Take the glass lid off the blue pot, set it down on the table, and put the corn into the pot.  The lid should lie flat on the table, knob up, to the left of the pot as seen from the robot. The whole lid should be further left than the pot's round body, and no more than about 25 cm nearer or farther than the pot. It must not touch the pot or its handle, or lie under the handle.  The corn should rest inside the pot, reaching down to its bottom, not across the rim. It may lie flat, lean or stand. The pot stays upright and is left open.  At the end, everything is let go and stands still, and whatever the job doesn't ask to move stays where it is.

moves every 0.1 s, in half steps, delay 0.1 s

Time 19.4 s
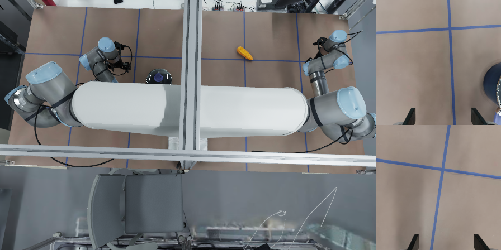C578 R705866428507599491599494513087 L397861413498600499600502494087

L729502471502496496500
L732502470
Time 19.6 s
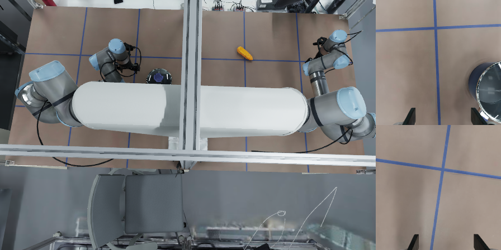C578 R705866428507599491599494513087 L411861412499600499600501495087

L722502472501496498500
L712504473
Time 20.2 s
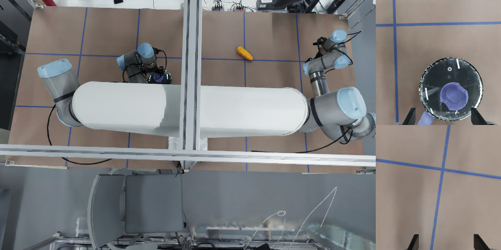C578 R705866428507599491599494513087 L448862408500600499600500497087

L540502494
L520500497
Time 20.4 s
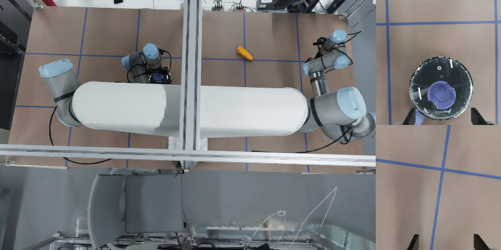C578 R705866428507599491599494513087 L453862407500600499600500497087

L510500499
L504500500
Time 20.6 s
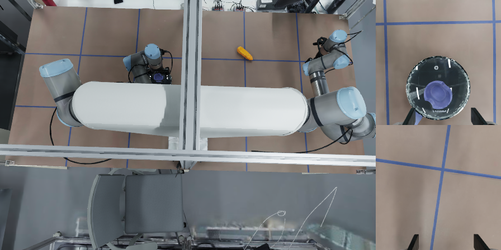C578 R705866428507599491599494513087 L454862407500600499600500497087

hold
hold
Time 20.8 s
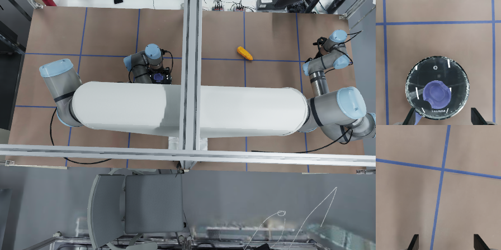C578 R705866428507599491599494513087 L455862406500600499600500497087

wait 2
L487518511501498498500
L474534522
L474556522
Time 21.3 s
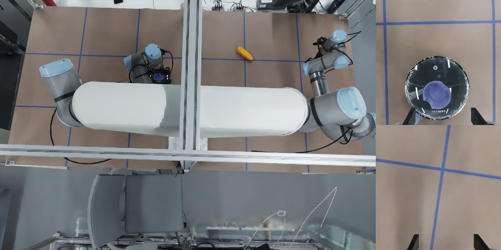C578 R705866428507599491599494513087 L455862407500600499600500497087

L478574520
L486576513
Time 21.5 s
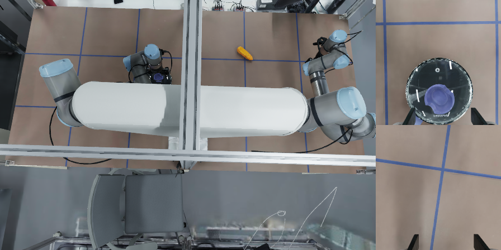C578 R705866428507599491599494513087 L453865408500600500600500498087

L492576507
L496564503
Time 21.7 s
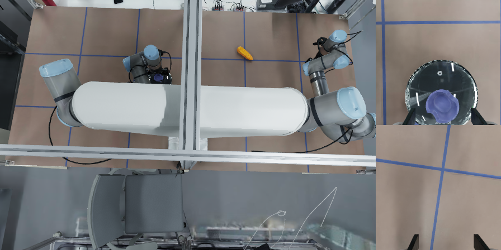C578 R705866428507599491599494513087 L452870409500600500600500498087

L497552501
L497534501
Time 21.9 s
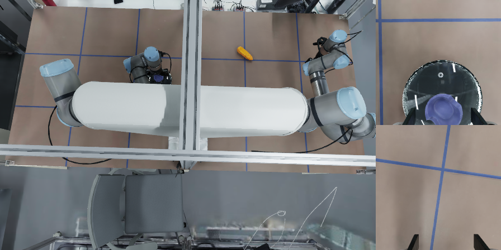C578 R705866428507599491599494513087 L452874409500600500600500498087

L497522501
L498512499
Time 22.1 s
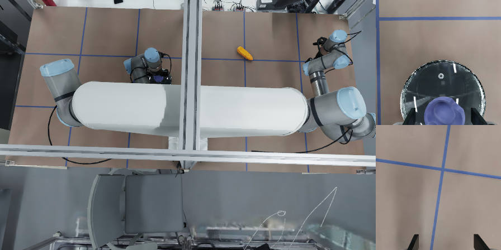C578 R705866428507599491599494513087 L452877410500600500600500498087

L498506499
L500502500502500501460
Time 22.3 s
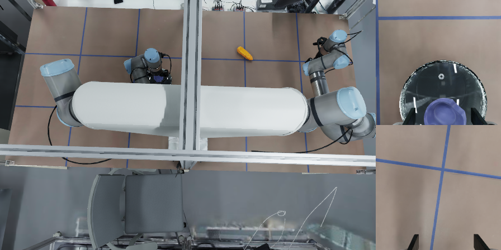C578 R705866428507599491599494513087 L452877410500600500600500498087

L500500500502500501460
L500498500502500501460
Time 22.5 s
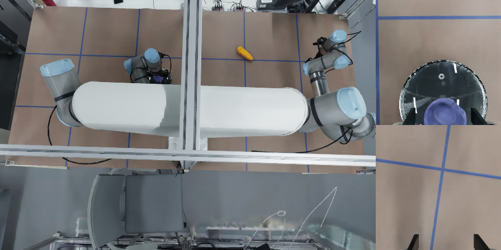C578 R705866428507599491599494513087 L452878410500600500600500498087

hold
L500498500500500500460
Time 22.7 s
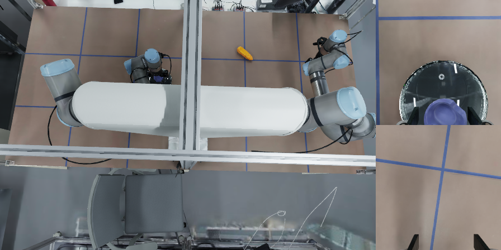C578 R705866428507599491599494513087 L452878410500600500600500498071

L500498500500500500460
L500498500500500500460
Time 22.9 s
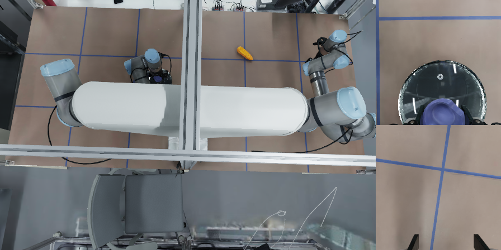C578 R705866428507599491599494513087 L452878410500600501600500498062

L500498500500500500460
R476504510502490501500 L500480500500500500460
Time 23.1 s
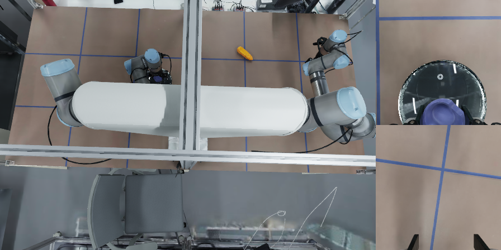C578 R705866428507599491599494513087 L451878409500600501600500498062

R453508520501480503500 L500460500
R408516539503468504500 L481434501
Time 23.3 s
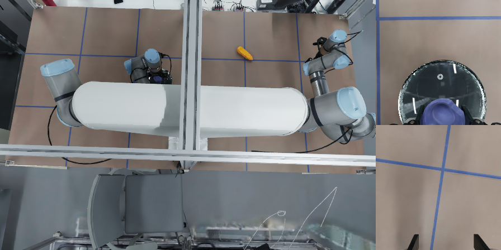C578 R705866428507599492599494514087 L451877409500600500600500498062

R372522556503462506500 L464410503
R334528572503458506500 L418414504
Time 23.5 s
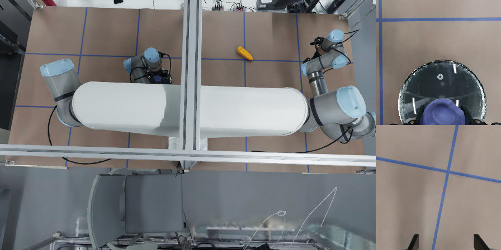C578 R700867429507599492598494519087 L451874409500600500600500498062

R311532582503456506500 L375424505
R293536589503456506500 L339448504
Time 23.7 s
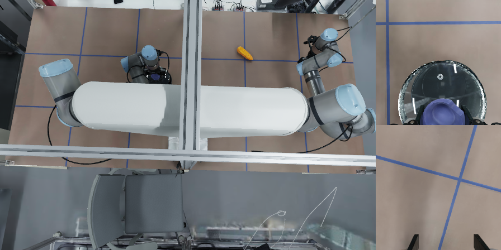C578 R691869434507600493596496528087 L447868410500600500600500498062

R282536592503456506500 L314468504
R280538593503456506500 L302488505
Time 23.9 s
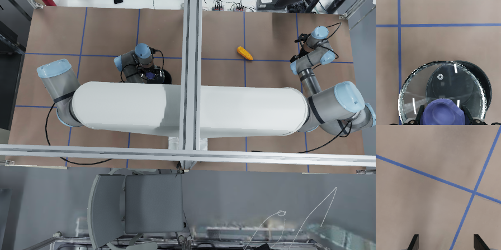C578 R679871439506600495593497536087 L438865410499600500600501498062

R278540592503456506500 L295502505
R277540593503456506500 L309540504
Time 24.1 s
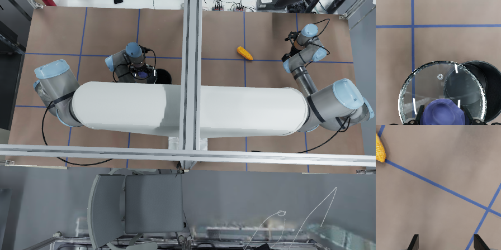C578 R666873444505600496589497545087 L426864410499600500600501498062

R277540593503456506500 L325574504
R277540593503456506500 L371610503
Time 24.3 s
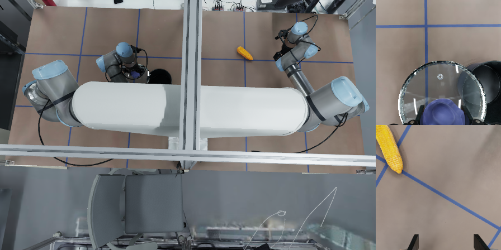C578 R653876450504600497585498553087 L415865410500600500600500498062

R277538593503456506500 L408638503
R283538590503456506500 L444644502
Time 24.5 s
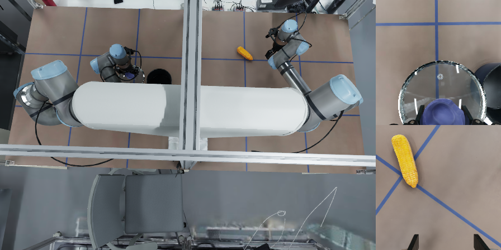C578 R640878456503600498580499560087 L406871411500600501600500498062

R292536588503456506500 L469642499498500499490
R316532576502466505500 L483626498
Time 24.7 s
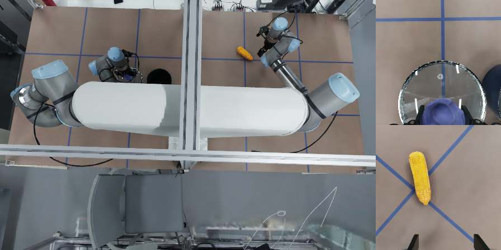C578 R627880461502600499574500567087 L402879411500600501600500498062

R340528566503476504500 L492610498
R387518546501486503500 L496588498
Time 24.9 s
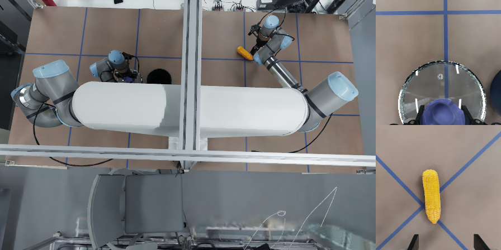C578 R616882466501600499569500573087 L401887411500600500600500498062

R425512530502492501500 L500568500
R457506516 L500546500
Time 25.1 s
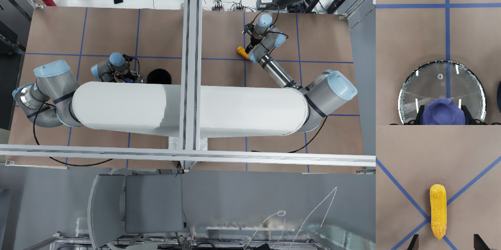C578 R608884469500600500566500575087 L401893411500600500600500498062

R477504508 L500528500
R489502503 L500516500
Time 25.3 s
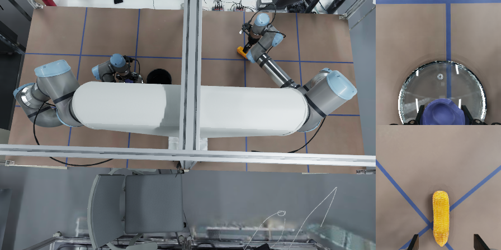C578 R605884470500600500565500576087 L401896411500600500600500498062

R495500502 L499508502
L499506502
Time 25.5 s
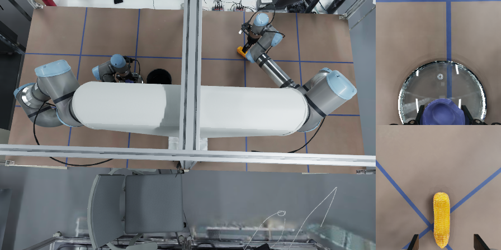C578 R604884471500600500565500576087 L401897411500600500600500498062

hold
hold
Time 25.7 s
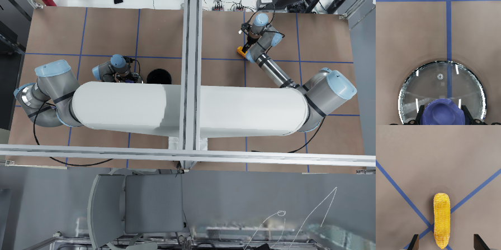C578 R604884471500600500565500576087 L401897411500600500600500498062

hold
R496520498500500500494 L500498500500500500525
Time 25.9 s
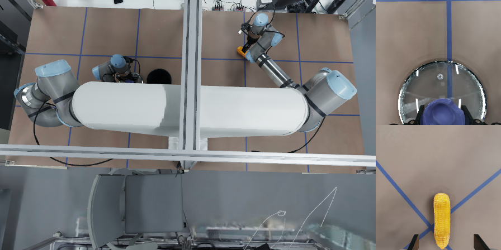C578 R604884471500600500565500576087 L400897411500600500600500498062

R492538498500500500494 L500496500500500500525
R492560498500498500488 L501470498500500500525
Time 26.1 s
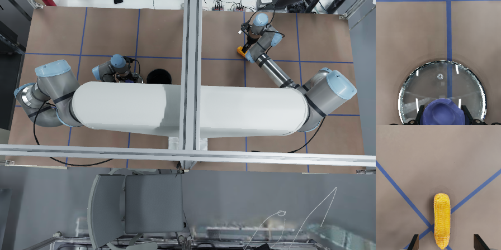C578 R604885471500600500565500576087 L400897411500600500600500498062

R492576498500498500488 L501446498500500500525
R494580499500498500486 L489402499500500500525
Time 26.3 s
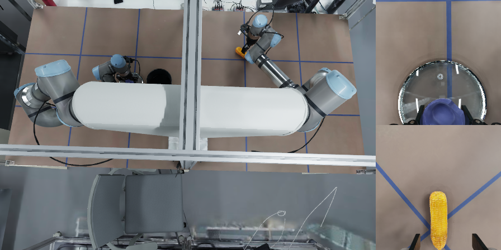C578 R603888471500600500565500576082 L401897411500600500600500498069

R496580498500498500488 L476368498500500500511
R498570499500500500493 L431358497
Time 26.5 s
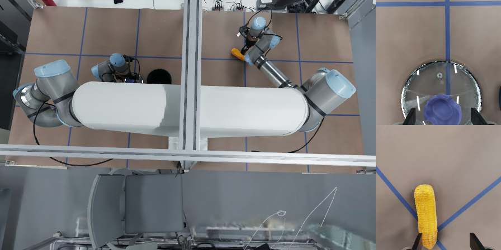C578 R603893471500600500564500577076 L401892411500600500600500498087

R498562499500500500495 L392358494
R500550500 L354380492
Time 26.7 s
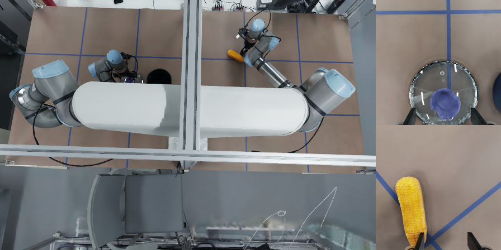C578 R602897471500600500564500577070 L398883411500600500600500498087

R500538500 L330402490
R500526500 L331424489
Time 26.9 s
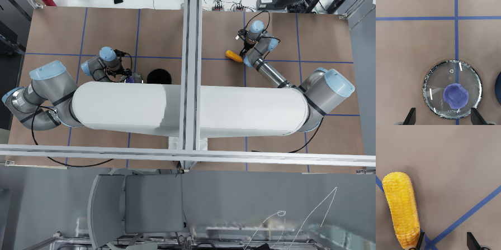C578 R602900471500600500564500577069 L390875411500600500600500498087

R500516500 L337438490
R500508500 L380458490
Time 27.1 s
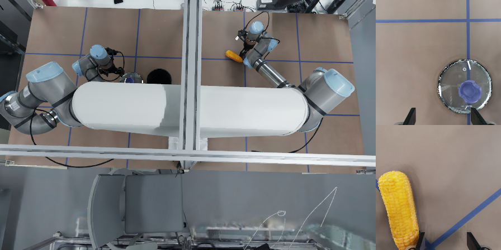C578 R602902471500600500564500577070 L379871410500600500600500498087

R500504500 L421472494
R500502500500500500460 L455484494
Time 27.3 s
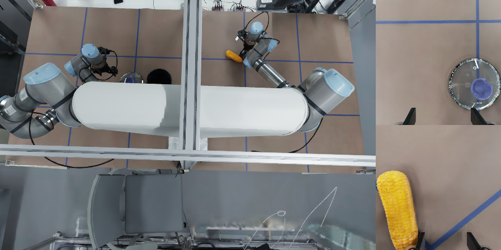C578 R602903471500600500564500577070 L371868410500600500600500498087

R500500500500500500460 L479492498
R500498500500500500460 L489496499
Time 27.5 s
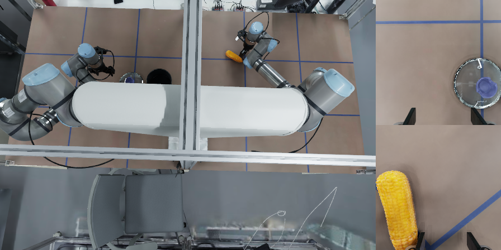C578 R602903471500600500564500577070 L368867409500600500600500498087

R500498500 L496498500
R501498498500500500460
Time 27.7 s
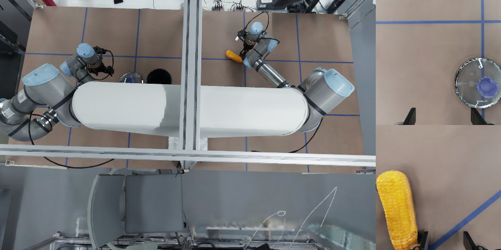C578 R602903471500600500564500577052 L367866409500600500600500498087

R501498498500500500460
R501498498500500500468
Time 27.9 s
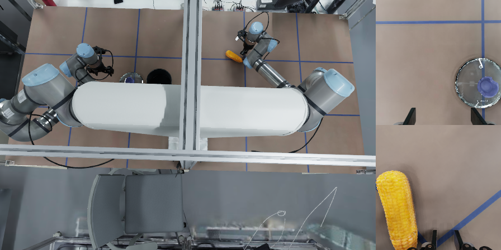C578 R602903471500600500564500577030 L366866409500600500600500498087

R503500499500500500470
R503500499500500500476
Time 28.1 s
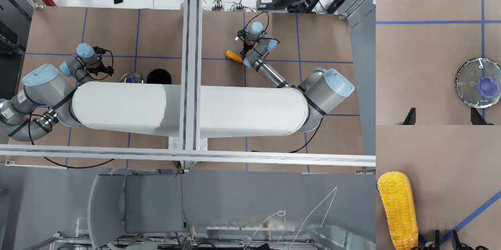C578 R602903471500600500564500577017 L366866409500600500600500498087

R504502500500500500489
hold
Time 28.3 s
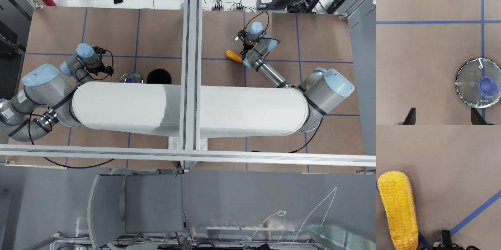C578 R602903470500600500564500577001 L366866409500600500600500498087

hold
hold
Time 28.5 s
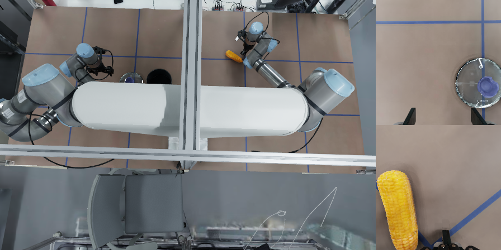C578 R602903470500600500564500577000 L367866409500600500600500498087

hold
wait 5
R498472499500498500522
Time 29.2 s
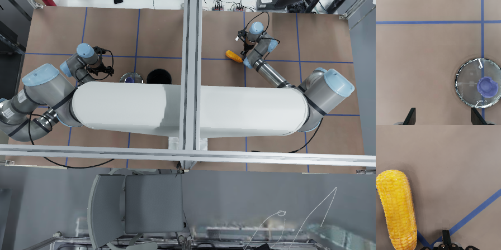C578 R603903471500600500564500577000 L367866409500600500600500498087

R497444501500498500522
R475412491498490499540
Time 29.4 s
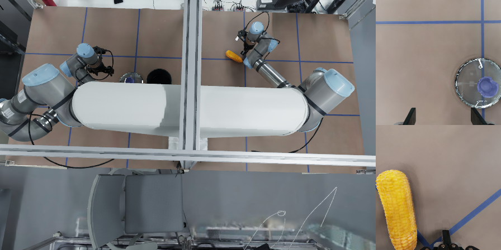C578 R603902471500600500564500577000 L367866409500600500600500498087

R454388484498482499540
R422398472497476501540
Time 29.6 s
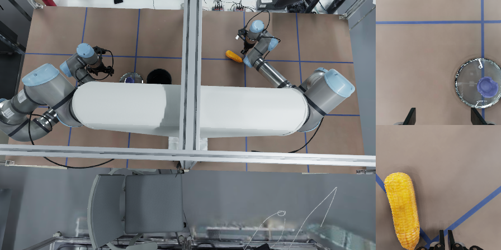C578 R602898471500600500563500578016 L367866409500600500600500498087

R397416463497472501540
R389438461499470502540
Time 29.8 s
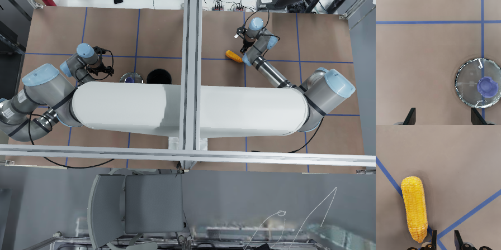C578 R598891469500600500559500581036 L367866409500600500600500498087

R388458460500468500540
R414474470500474500540
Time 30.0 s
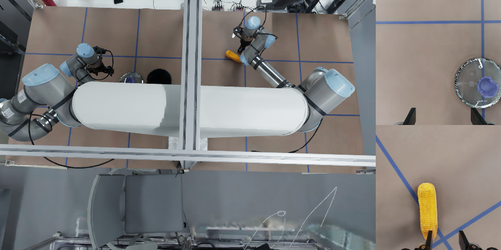C578 R592887467500600499554501584052 L367866409500600500600500498087

R442486480500482500530
R465492488500490500519
